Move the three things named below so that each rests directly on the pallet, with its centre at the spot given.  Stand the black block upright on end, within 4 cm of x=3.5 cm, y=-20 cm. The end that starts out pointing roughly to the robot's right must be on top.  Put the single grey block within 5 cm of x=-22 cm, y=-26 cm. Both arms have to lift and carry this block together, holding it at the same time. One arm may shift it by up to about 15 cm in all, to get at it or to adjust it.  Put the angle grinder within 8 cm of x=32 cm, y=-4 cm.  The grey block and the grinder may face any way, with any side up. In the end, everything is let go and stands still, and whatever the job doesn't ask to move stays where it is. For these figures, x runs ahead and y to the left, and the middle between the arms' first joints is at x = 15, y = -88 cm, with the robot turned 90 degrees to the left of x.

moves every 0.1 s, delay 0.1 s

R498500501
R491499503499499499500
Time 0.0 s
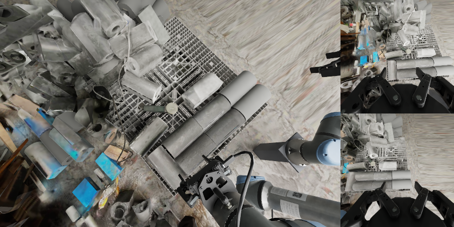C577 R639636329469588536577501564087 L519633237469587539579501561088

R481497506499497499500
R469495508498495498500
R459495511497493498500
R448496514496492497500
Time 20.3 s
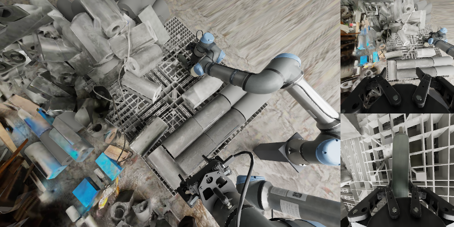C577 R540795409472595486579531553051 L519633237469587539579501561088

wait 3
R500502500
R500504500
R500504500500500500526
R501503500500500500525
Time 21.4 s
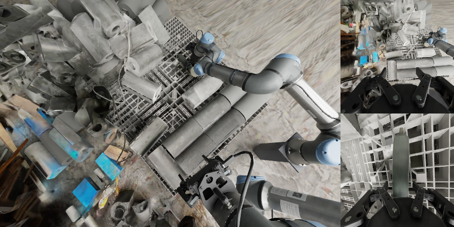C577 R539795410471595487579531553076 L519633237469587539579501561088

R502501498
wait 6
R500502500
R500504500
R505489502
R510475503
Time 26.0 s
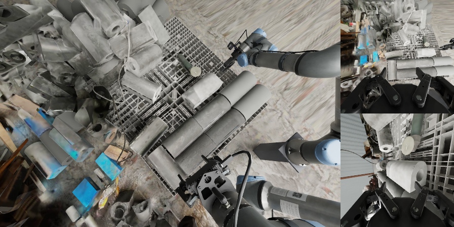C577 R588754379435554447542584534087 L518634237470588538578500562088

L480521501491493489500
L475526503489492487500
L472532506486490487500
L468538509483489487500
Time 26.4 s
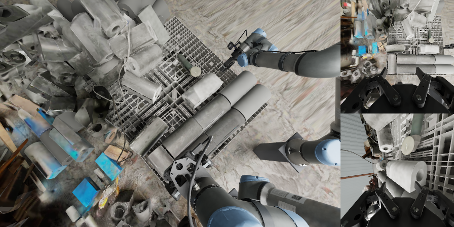C577 R588754379435554447542584534087 L510642238481595524572497569088

L467544513479489488500
L465550518477489490500
L466554523474489493500
L466560529473490496500
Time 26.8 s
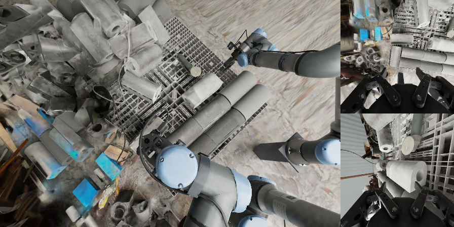C577 R588754379435554447542584534087 L496661244495600492560510579088

L469564535471492500500
L472569540471494503500
L476571545471496508500
L481575549472499511500
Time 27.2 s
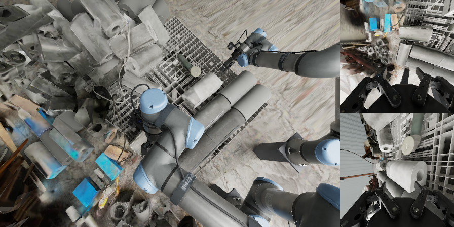C577 R588754379435554447542584534087 L486683255495592460553536577088

L487576552473502514500
L494577554476504516500
L499576554479506518500
L505575553482508519500
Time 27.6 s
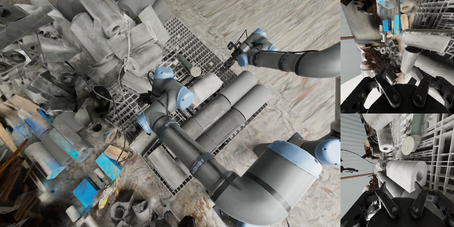C577 R588754379435554447542584534087 L482710274479572433545568559088

L509572550484510519500
L513568545487511518500
L516562540490511516500
L516554534492510513500
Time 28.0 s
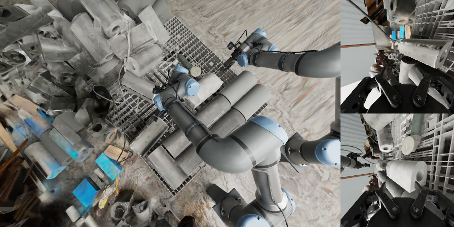C577 R588754379435554447542584534087 L485736292456550426533586539088

L515544527494509511500
L512533520496507508500
L508520512498505505500
L503509506
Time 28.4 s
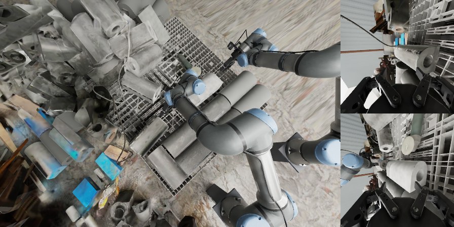C577 R588754379435554447542584534087 L490751301442538428524592529088

L501503501
hold
hold
hold
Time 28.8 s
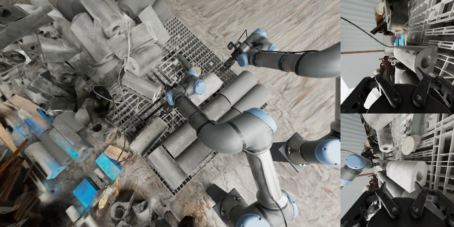C577 R588754379435554447542584534087 L490752302441537428524593529088

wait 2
L500502500
L500503500
L500503500
L500503500
L499503500
L499503500
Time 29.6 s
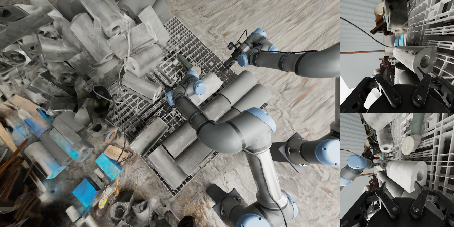C577 R588754379435554447542584534087 L491754302441537428524593529088

L499502500
L499502500
L499503500
L499503499
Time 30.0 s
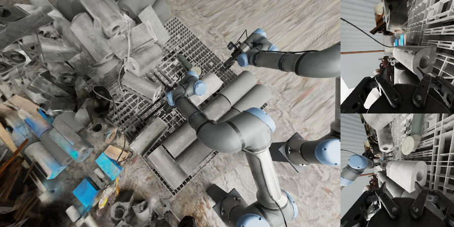C577 R588754379435554447542584534087 L491755302441537428524593529088

L499502499
L499502499
L499502499
L499503499
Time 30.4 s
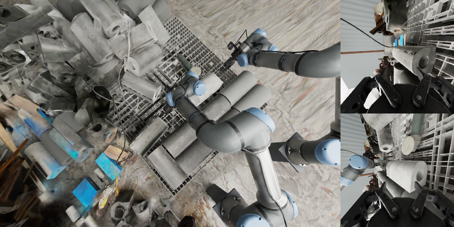C577 R588754379435554447542584534087 L491756302441537429524593529088

L499503499
L499503499
L499503499
L499502499
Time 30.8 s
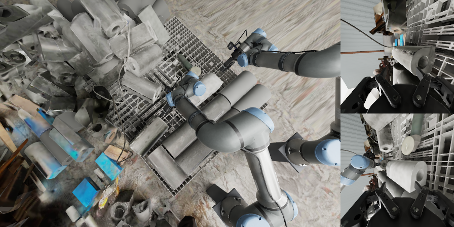C577 R588754379435554447542584534087 L490757301441537429524593529088

L499503499
L499502499
L499503499
L499502499
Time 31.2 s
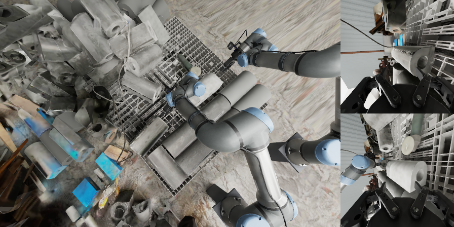C577 R588754379435554447542584534087 L490758301441537429524593529088

L499503499
L499503499
L499503499
L499503499
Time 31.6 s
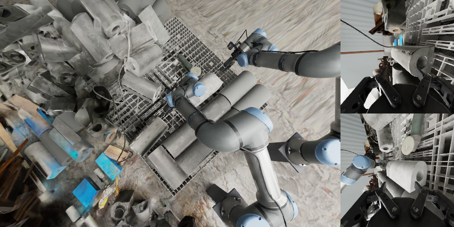C577 R588754379435554447542584534087 L490759301441537429524593529088

L499502499
L499503499
L498502499
L498503499
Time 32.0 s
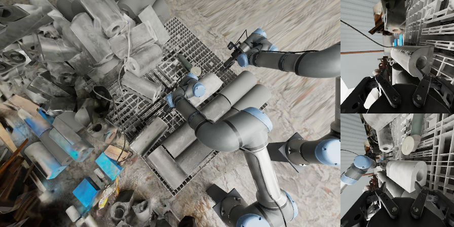C577 R588754379435554447542584534087 L490760301441537429524593529088

L499502499
L499503500
L499502500
L499503500
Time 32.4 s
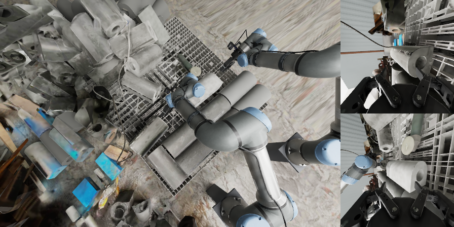C577 R588754379435554447542584534087 L490761301441537428524593529088

L499502499
L499503499
L499502499
L499503499
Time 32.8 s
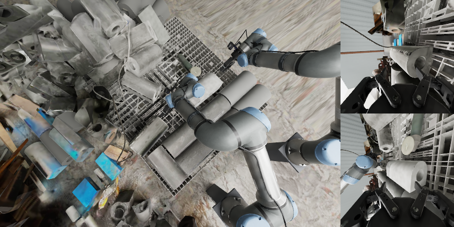C577 R588754379435554447542584534087 L490762301441537429524593529088

L499503499
L499503499
L499502499
L499501500
